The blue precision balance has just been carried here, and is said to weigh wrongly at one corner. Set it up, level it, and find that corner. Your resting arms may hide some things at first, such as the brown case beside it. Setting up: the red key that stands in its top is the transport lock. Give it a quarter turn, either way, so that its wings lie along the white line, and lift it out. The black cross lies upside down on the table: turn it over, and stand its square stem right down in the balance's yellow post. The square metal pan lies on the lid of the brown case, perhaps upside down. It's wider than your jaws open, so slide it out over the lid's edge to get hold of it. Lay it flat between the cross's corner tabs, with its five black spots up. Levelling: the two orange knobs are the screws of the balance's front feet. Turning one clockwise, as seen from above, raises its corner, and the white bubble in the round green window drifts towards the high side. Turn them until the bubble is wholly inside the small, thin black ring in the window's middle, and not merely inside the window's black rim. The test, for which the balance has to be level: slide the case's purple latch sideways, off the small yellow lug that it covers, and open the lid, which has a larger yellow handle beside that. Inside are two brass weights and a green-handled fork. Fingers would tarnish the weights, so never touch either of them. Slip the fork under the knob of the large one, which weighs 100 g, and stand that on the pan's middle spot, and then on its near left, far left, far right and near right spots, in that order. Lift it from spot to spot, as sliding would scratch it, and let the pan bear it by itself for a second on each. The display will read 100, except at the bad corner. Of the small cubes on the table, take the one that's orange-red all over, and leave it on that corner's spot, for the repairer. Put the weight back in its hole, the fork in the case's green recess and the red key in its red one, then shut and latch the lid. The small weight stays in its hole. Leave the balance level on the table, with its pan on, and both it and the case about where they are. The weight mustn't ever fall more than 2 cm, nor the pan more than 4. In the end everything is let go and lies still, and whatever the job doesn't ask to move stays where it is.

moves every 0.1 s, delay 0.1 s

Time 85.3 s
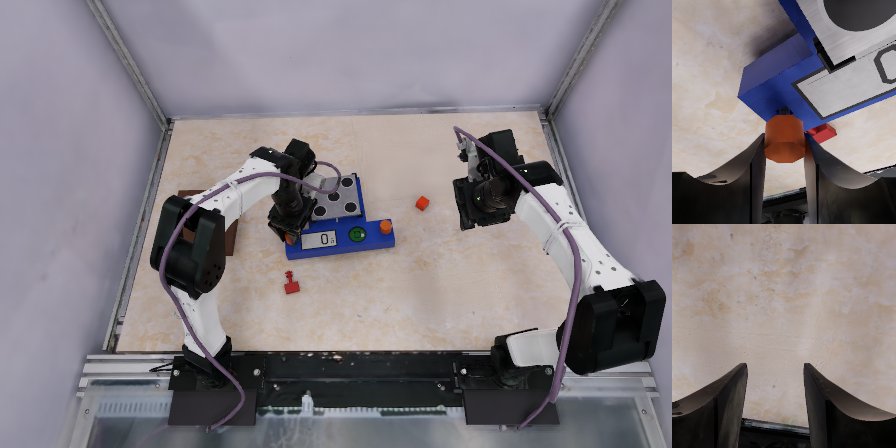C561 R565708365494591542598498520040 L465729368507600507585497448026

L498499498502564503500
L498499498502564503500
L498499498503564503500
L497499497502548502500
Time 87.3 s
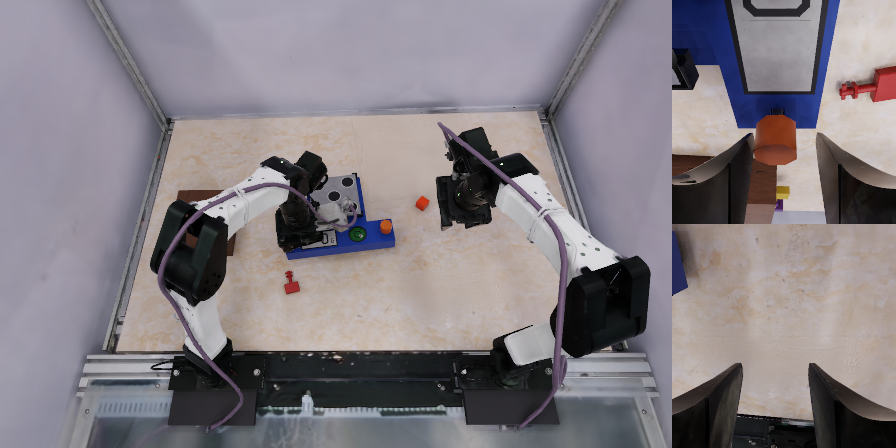C561 R555710366495593537600502506047 L463729367507600501512500401046

R490498504497518500500 L491458500507489494500
R489498503496519500500 L483464495508483492500
R484499505495520500500 L474471492509477491500
R482500505494521500500 L468476489508473490500
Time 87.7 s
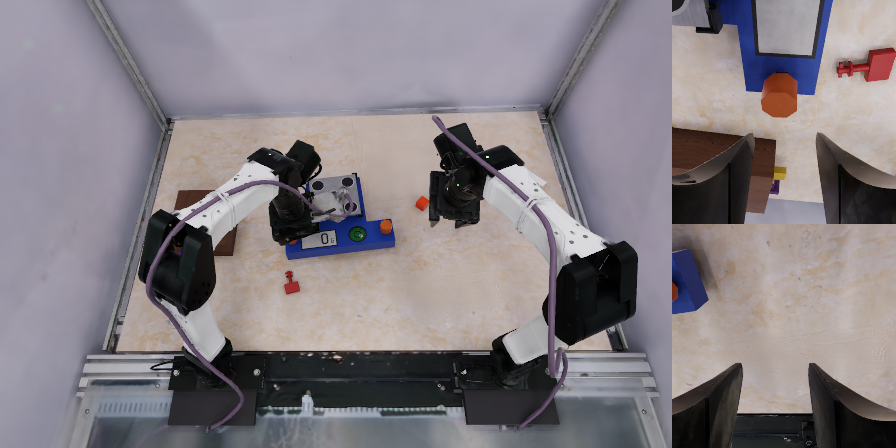C561 R551710367499594533599504491047 L461719367510599507519505402046

R483501504494522499500 L468482491509473489500
R485501503494522499500 L470487495510473487500
R486501503494522499500 L470491497511473487500
R486501503494522499500 L469493499512473487500
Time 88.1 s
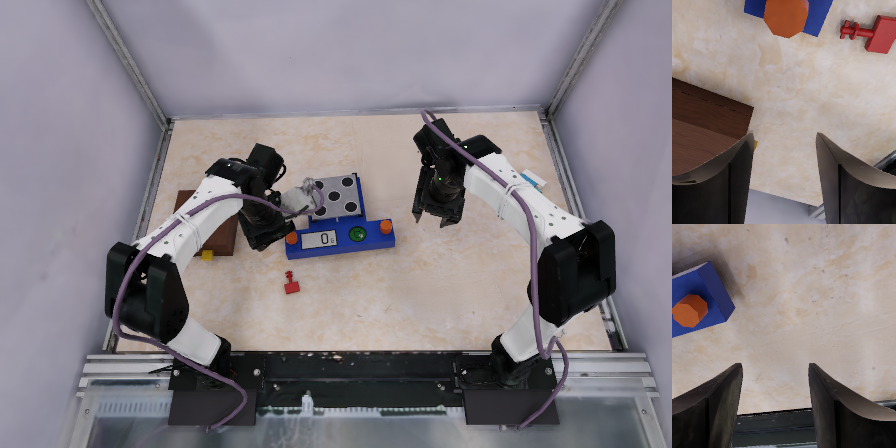C561 R544711370502596528596505474048 L448716361513598516543509410046

R486502502494522499500 L469495501513474487500
R486503502494522499500 L468497503514474487500
R486504501493522498500 L467499504514475487500
R486504502493522498500 L467500506515476487500
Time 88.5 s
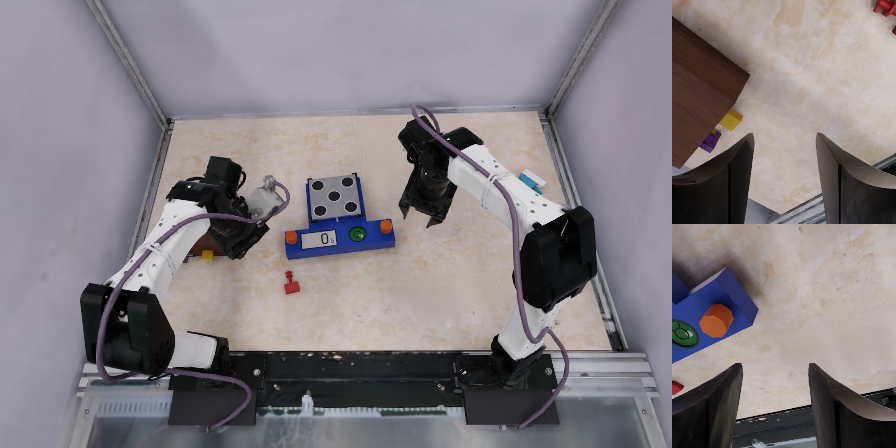C561 R538712371505598521590505456048 L435717357515595527566511426046

R485505502493521498500 L467502508515476487500
R485505501493521499500 L466504509515477488500
R486506499493521499500 L465505511516477488500
R485506499493521499500 L464507512517477489500
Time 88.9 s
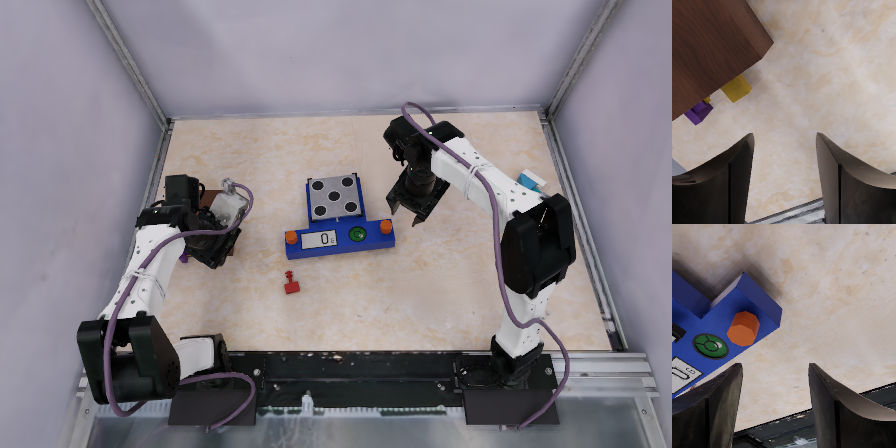C561 R532714374507598516580504440048 L422721355514591539584510447046

R490504497494516499500 L477501515515485491500
R489505497493515499500 L476501517515485492500
R488505497493516500500 L473502518516485492500
R491503497494513500500 L477502516514487493500
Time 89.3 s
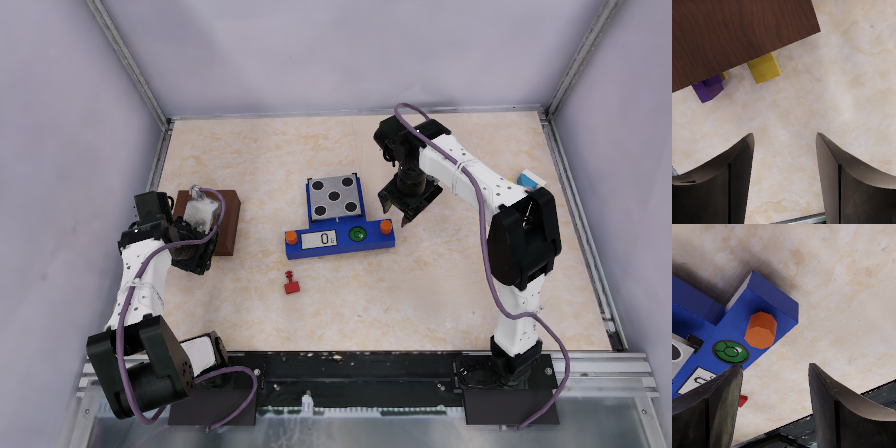C561 R528716375508599511570502428048 L413725354511587547593507465046

R489505496493513500500 L473504514514485494500
R491505495493513499500 L477501517514488495500
R490504497493513499500 L475503517514487494500
R494504495494510499500 L479500515512490495500
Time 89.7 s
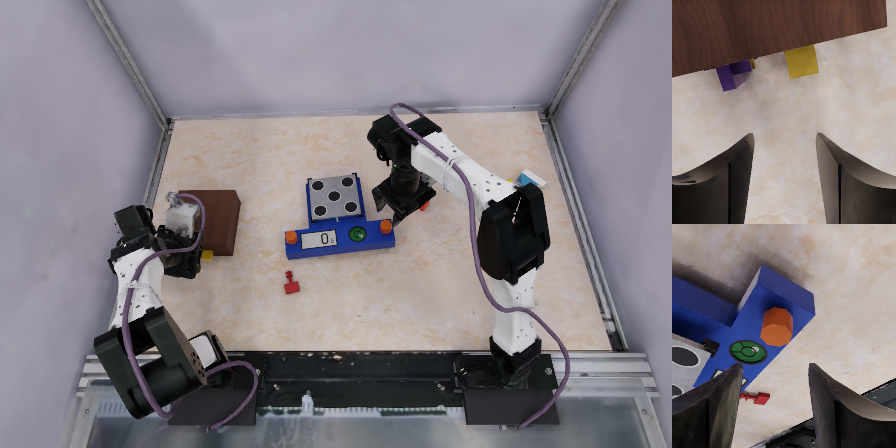C561 R524718377507599507560501420048 L405729353507584554598505480046

R498502493495506498500 L483499516511492496500
R502500493496503498500 L486498516511494497500
R503499493496502498500 L486499515510493497500
R503499493497501498500 L486499513509493497500
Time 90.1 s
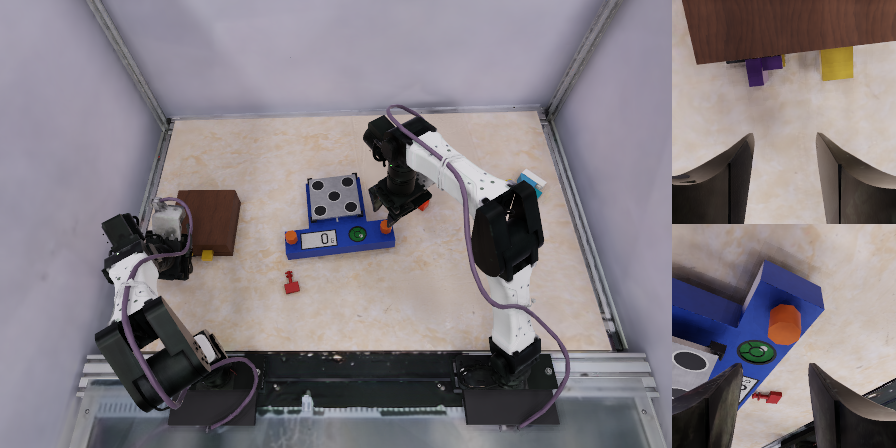C561 R523719377507600504555500417048 L400732354504581559599503490046

R503499493497501497500 L487498513509494497500
R503499494497500498500 L488497513509495497500
R502499496 L488497513509495497500
R502501498 L489498513508495497500
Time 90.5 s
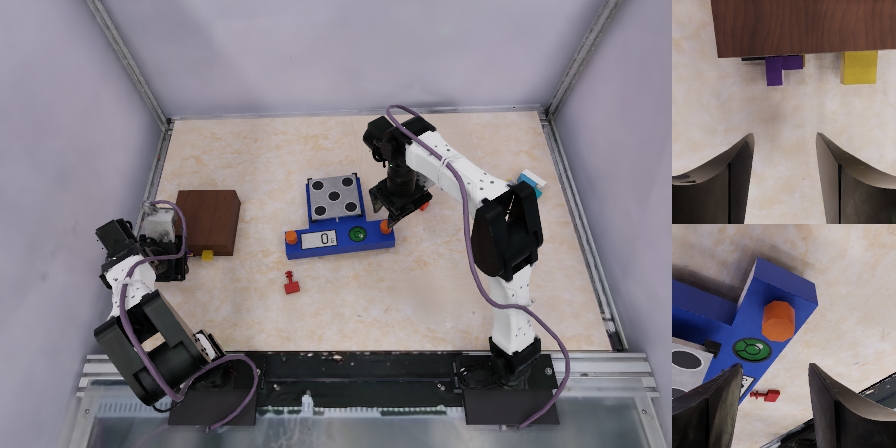C561 R523719376508600502555497416048 L397733354502579561600501496046

R502501499 L490497512508496498500
L493495512507498498500
L495494512507499499500
L496493512507499499500
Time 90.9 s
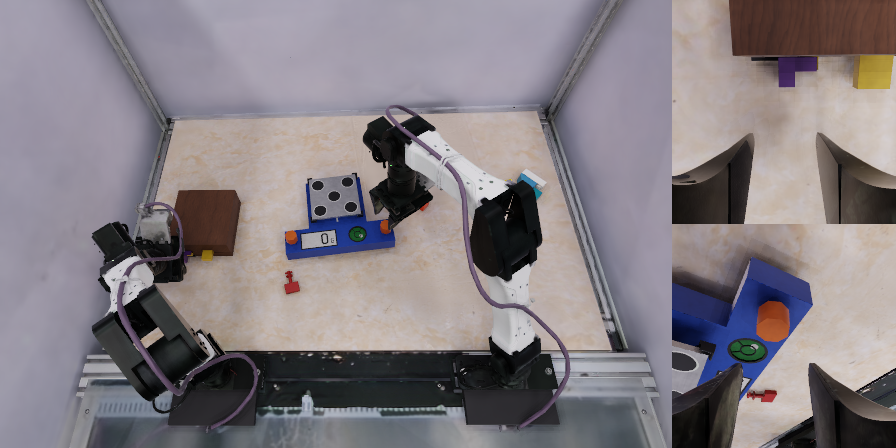C561 R523719375509600501555496416048 L395735354501579562600500499046

L496493511507499499500
L496493511506499499500
L497494509505500499500
L498495507504500499500
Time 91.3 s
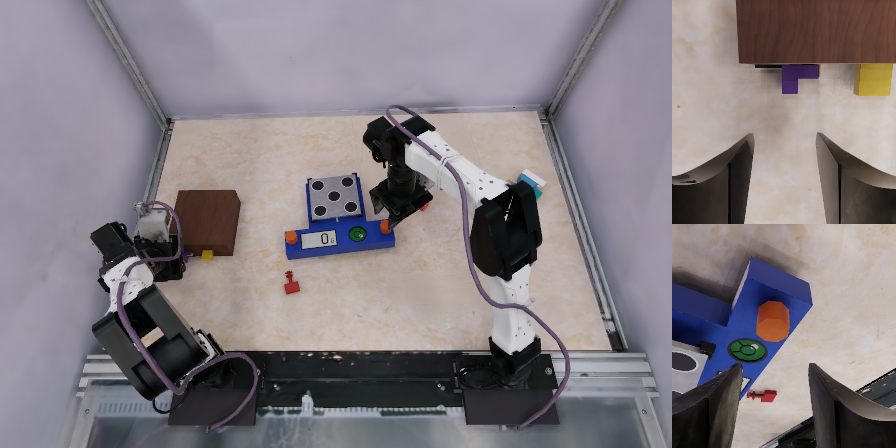C561 R523719375509600501555496416048 L394734356501577564600499500046

L498496505
L498497503
L499498502
L499498501
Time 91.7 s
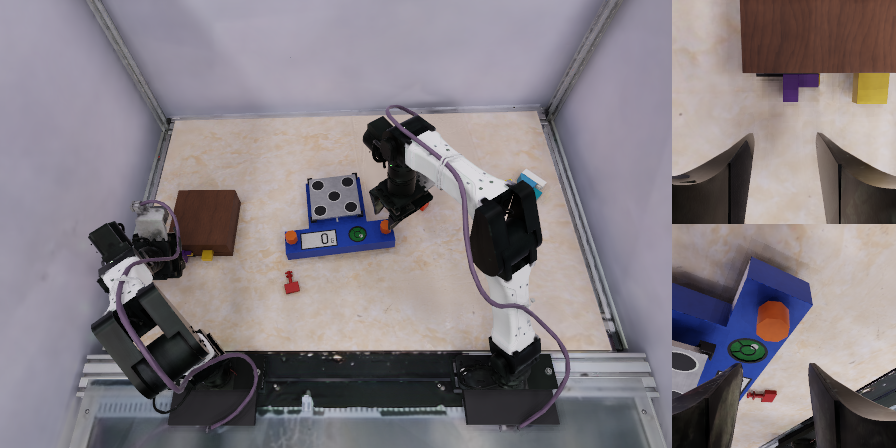C561 R523719375509600501555496416048 L394733357502575567600498500046

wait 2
R498506501500506502500 L499505505
R496511501499512504500 L499511510
R496518500499511504500 L499516515
R498522498498509503500 L499519517
R499522500500506503500 L498519518
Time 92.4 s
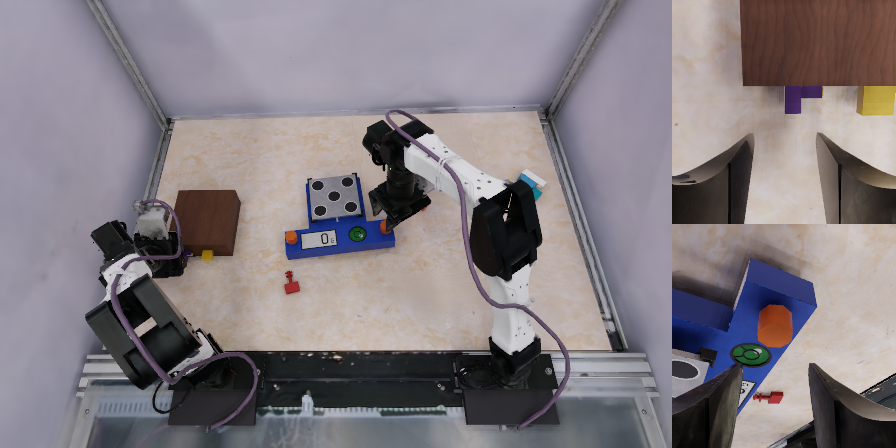C561 R522722374507600499551496414048 L394736360503575566600496500046

R499520502501504502500 L497520517
R500520502501504502500 L497515510499499503500
R500518502501503502500 L497510504499499503500
R501514502501503502500 L494505500499499503500
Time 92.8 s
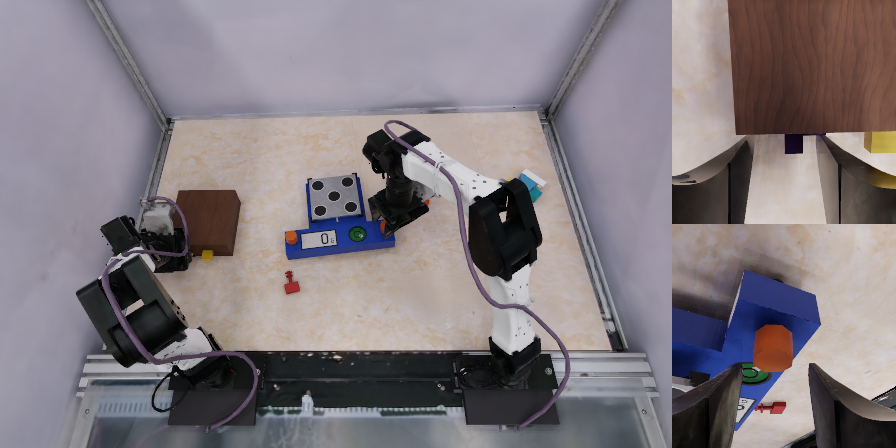C561 R522728374506600499549496413048 L395741365505574567600495498046

R502509501500503501500 L491503499500499504500
R502505501500503501500 L487503499500499504500
R503503500500503500500 L483502500500499504500
R503503499499503500500 L480501500500500503500
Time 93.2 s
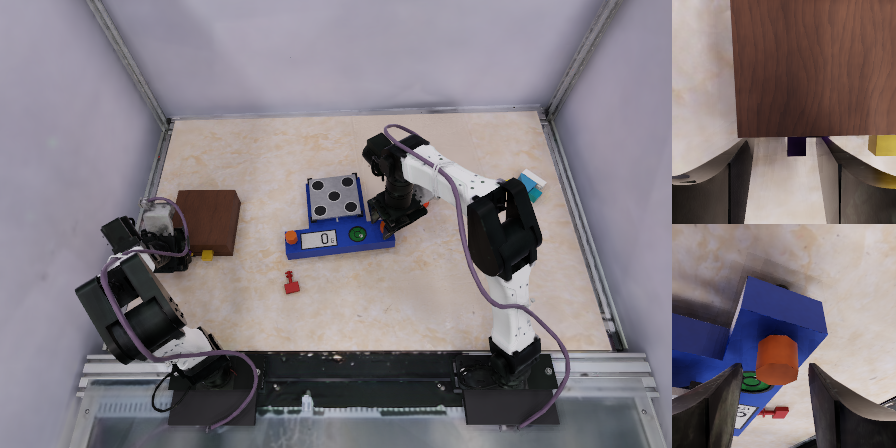C561 R521730375505600500549497413048 L394742365504575566600495499046

R504503499499503500500 L479500501500501503500
R504503499 L480497503501502503500
R503502499 L481497502500502503500
L487497502500502503500
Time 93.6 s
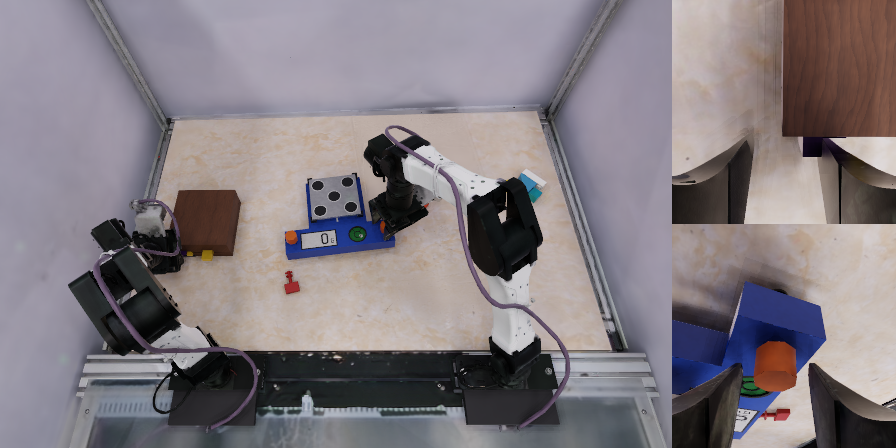C561 R522732375506600499547497412048 L388743365503575566600496501046

L492497502500502503500
R499498500 L496497501500502503500
R499498499 L497497501500502502500
L500496499
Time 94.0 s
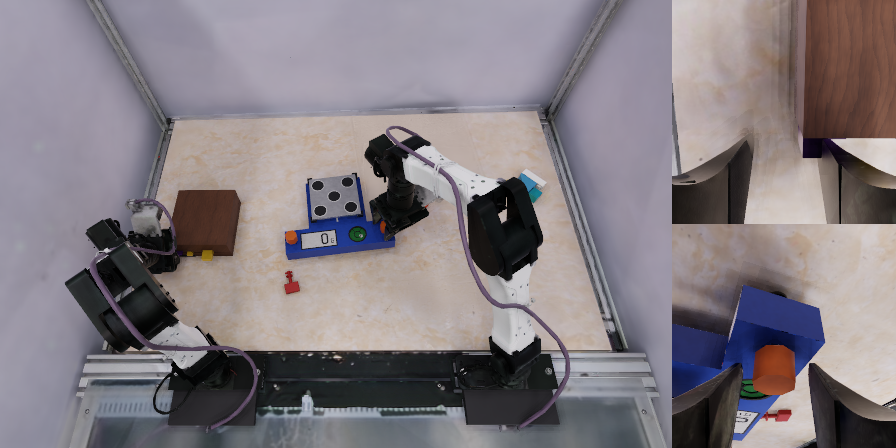C561 R522732375506600499546496411048 L386743365502575566600496501046

L504494498
L504483489
L503473479
L517470476
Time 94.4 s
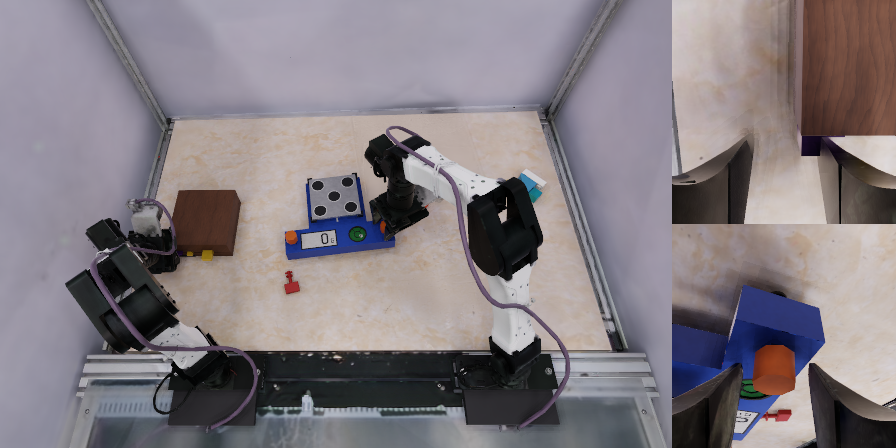C561 R522732375506600499546496411048 L386741364502575566600497500046

L530474477
L539485482
L549500481495502497500
L552510480493499495500
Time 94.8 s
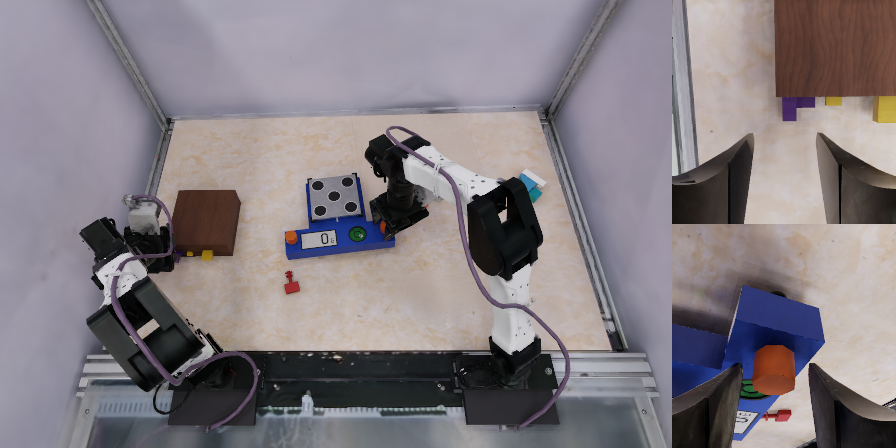C561 R522732375506600499546496411048 L391730361500570571600502498046

L552512481493497496500
L538510483494496497500
L527514490494494499500
L520520495494493499500
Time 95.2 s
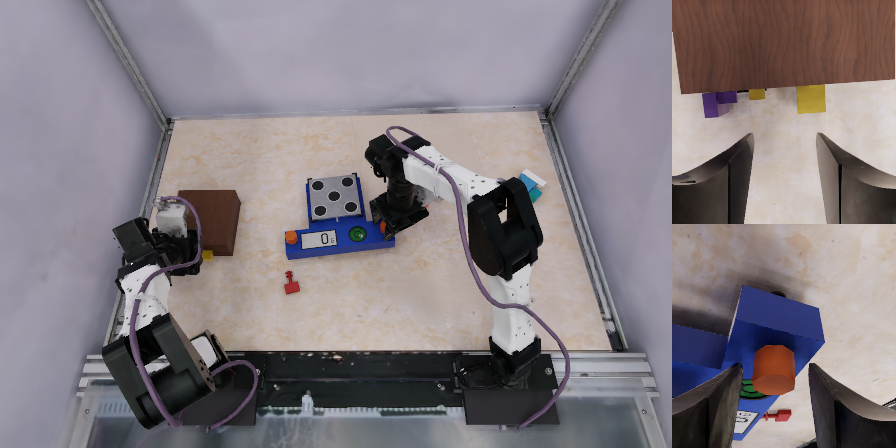C561 R522732375506600499546496411048 L406730359505571570600499493046

L517524496494494499500
L510523501496494500500
L499519505498494502500
L495518507499494503500
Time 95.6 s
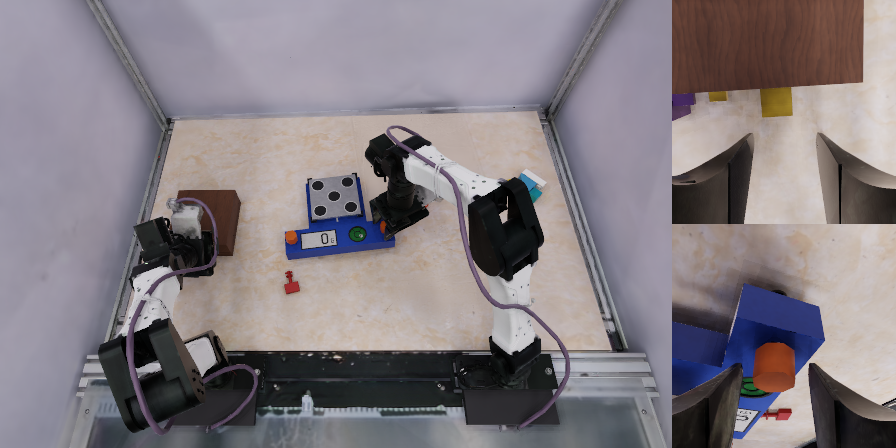C561 R522731375505600499546497411048 L413735359506574567600496495046

L495516506499496503500
L497513504500497503500
L496511503500497502500
L497511503500497502500
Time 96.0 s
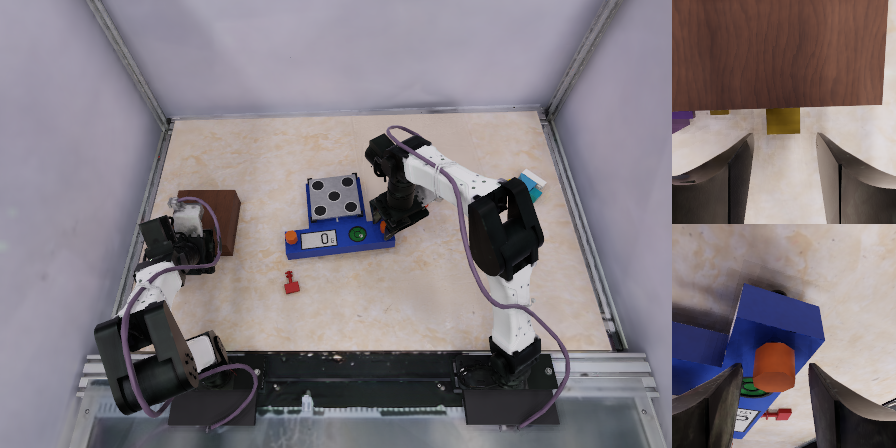C561 R522731375505600499546497411048 L412738362504574567600497497046

L498513503499497502500
L499513502499498502500
L499511500499498502500
L498508498499498503500
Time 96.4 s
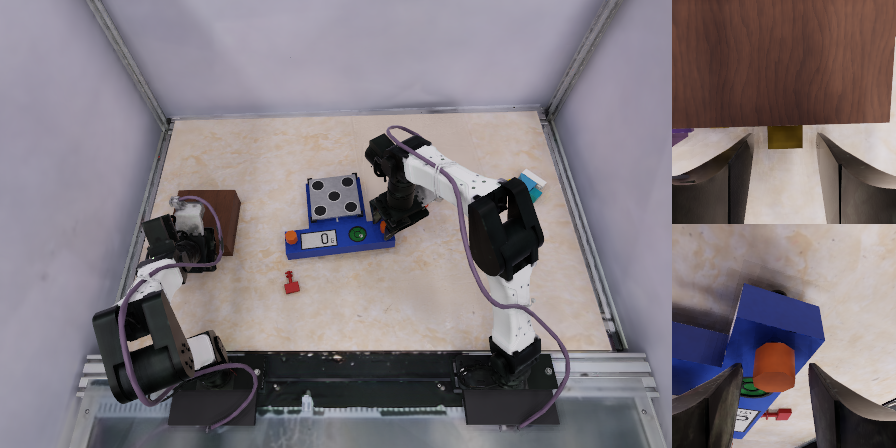C561 R522731375505600499546497411048 L412740364504574567600496497046

L498507497499498502500
L499507496498498502500
L499507495498498502500
L499507495498498502500
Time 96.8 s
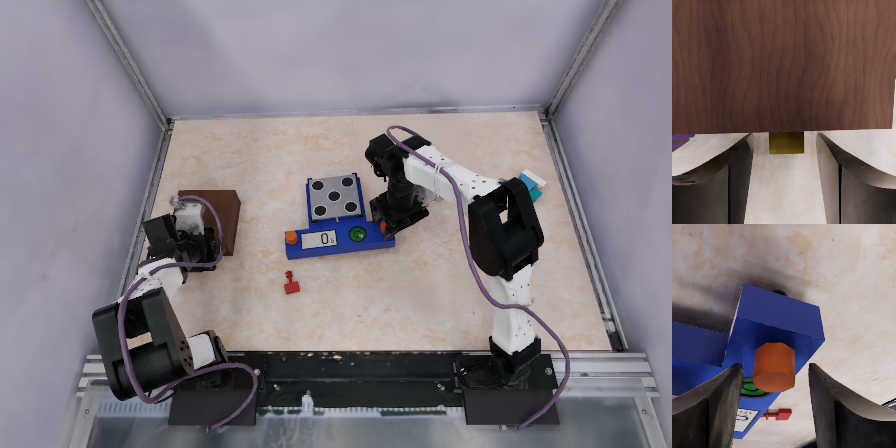C561 R522731375505600499546497411048 L412740364504574567600497497046

L499506495498498502500
L499504496
L499502498
hold
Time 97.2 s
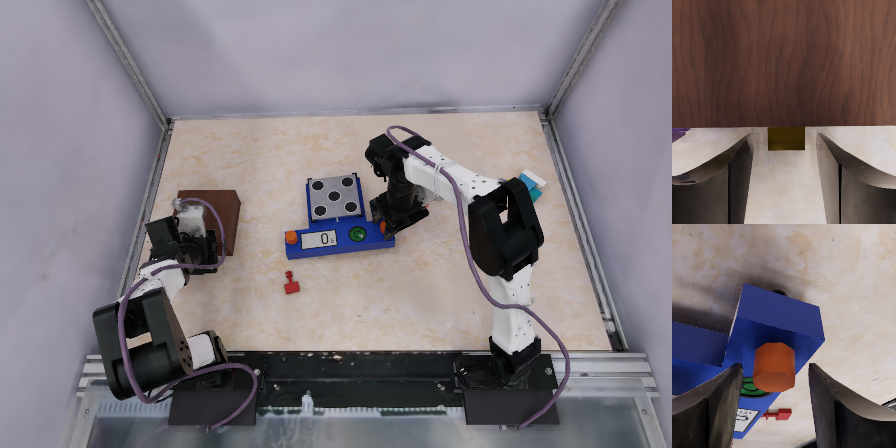C561 R522731375505600499546497411048 L411742363502575566600498499046

hold
hold
hold
R500501500500500500474 L501499501501500500474
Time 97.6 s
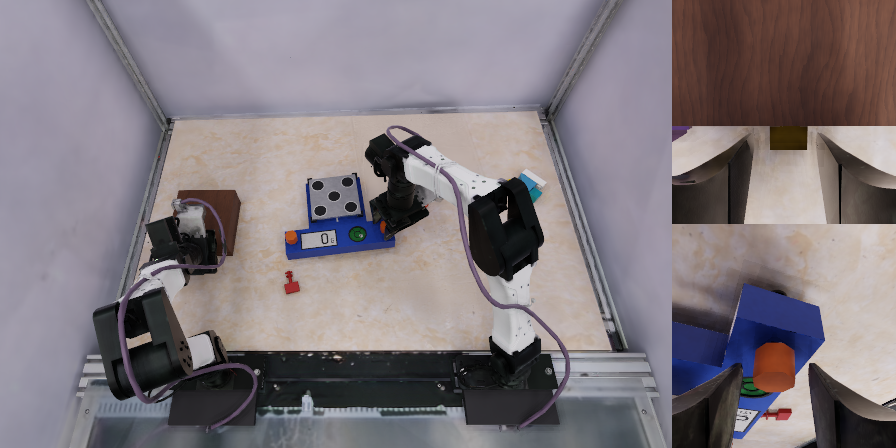C561 R522731375505600499546497411048 L411742363501575566600499500046

R501501500500500500474 L501499501501500500474
R500501500500500500480 L501499501501500500481
R501501500 L499499500
R500501499500491500500 L500489502
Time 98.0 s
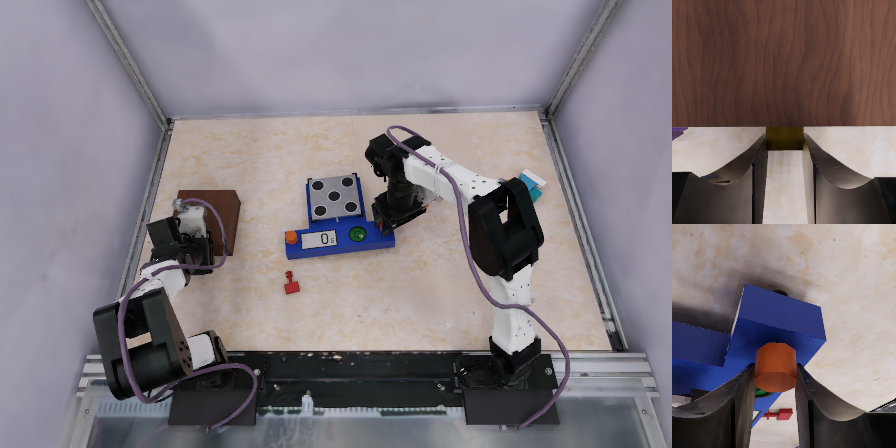C561 R522731375505600499546497411026 L412742363502575566600499499024

R501501500499483500500 L501480503501501501500
R500500499499469500506 L501466507501501501507
R500500500499458499500 L500453510
R500500500498460499500 L501456511
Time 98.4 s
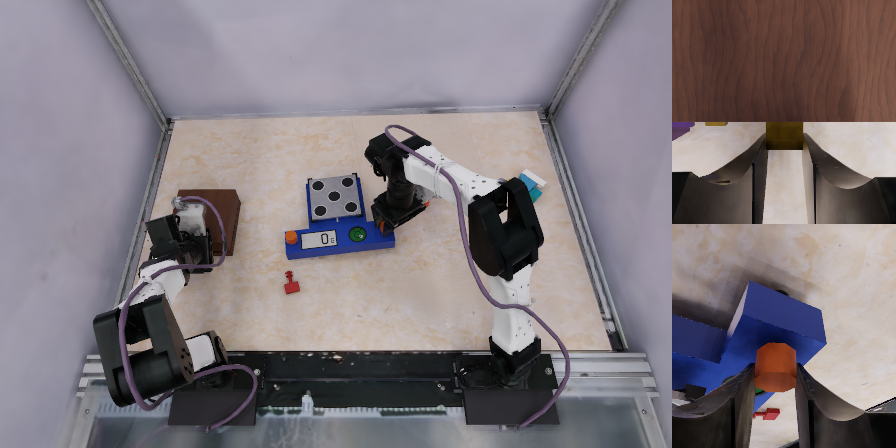C561 R522731375505600501558498419026 L412738363501575566600500499024

R500500501498458499500 L501454516
R501500502499458499500 L501453520
R501500502499458499500 L501452522
R500500502499457499500 L501451528
